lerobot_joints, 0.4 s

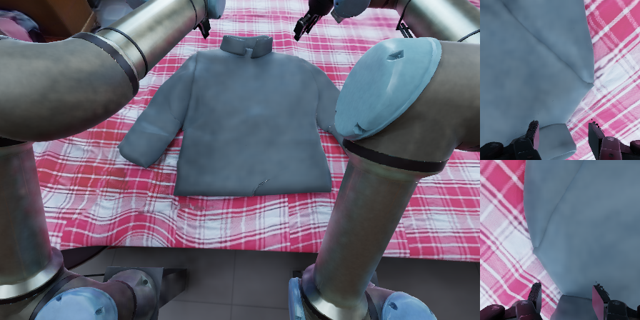R joints 84 -47 59 -115 -80 -50, 840 -204 169, 23 16 -96, -71 70 -5, 52. L joints 73 -46 59 -121 -95 27, 847 156 169, 26 -17 -95, 69 72 6, 52. Camera 127 10 695, 39 0 -92, 2 -100 1
{"right_j1.pos": 84.2, "right_j2.pos": -47.2, "right_j3.pos": 59.5, "right_j4.pos": -115.5, "right_j5.pos": -79.9, "right_j6.pos": -49.7, "right_grip.pos": 60, "left_j1.pos": 72.8, "left_j2.pos": -45.8, "left_j3.pos": 58.8, "left_j4.pos": -120.8, "left_j5.pos": -95.2, "left_j6.pos": 27.0, "left_grip.pos": 60}

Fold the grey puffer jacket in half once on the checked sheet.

{"right_j1.pos": 85.1, "right_j2.pos": -32.8, "right_j3.pos": 38.7, "right_j4.pos": -104.6, "right_j5.pos": -80.0, "right_j6.pos": -59.3, "right_grip.pos": 60, "left_j1.pos": 74.1, "left_j2.pos": -31.8, "left_j3.pos": 38.3, "left_j4.pos": -110.6, "left_j5.pos": -97.6, "left_j6.pos": 37.9, "left_grip.pos": 60}
